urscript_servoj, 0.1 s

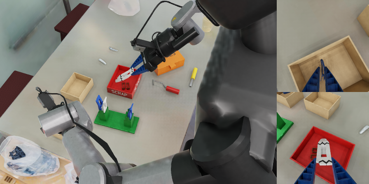R joints -26 -80 66 -115 9 18 -15, 369 -227 82, 60 40 -69, 55 -83 0, 27. L joints -51 24 -44 -59 -138 -48 -100, 547 82 32, 48 -24 -84, -45 -89 -1, 8. Camera 85 414 937, 22 -53 -82, -92 -38 0
servoj([-0.4559, -1.3983, 1.1477, -2.0099, 0.1588, 0.3063, -0.2591]) # right
rq_move(186) # right
servoj([-0.8958, 0.4153, -0.7719, -1.0324, -2.4153, -0.8311, -1.7512]) # left
rq_move(234) # left

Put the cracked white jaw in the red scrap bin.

servoj([-0.4396, -1.3750, 1.1388, -1.9855, 0.1769, 0.2976, -0.2573]) # right
rq_move(255) # right
servoj([-0.8971, 0.4045, -0.7732, -1.0098, -2.4090, -0.8138, -1.7376]) # left
rq_move(255) # left
